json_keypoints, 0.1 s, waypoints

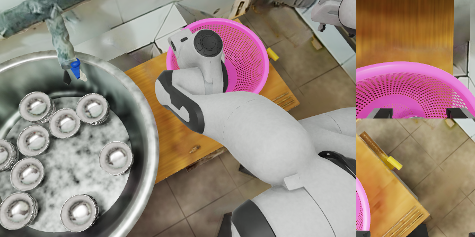R 39 -511 343, -1 -1 -100, -99 -13 1, 78. L 446 -282 225, 27 -20 -94, 74 -58 33, 44. Camera 313 110 995, 11 -27 -96, -93 -37 0
{"right": {"points": [40.6, -508.9, 462.8, 87.8, -504.4, 342.1, -9.4, -516.9, 343.4]}, "left": {"points": [414.5, -258.2, 338.1, 470.0, -300.3, 235.4, 422.9, -263.2, 214.4]}}

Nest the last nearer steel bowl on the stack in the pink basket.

{"right": {"points": [40.1, -509.2, 462.6, 87.7, -504.7, 342.1, -9.4, -517.3, 343.1]}, "left": {"points": [463.0, -175.6, 353.4, 515.4, -220.0, 249.9, 468.5, -181.6, 229.5]}}
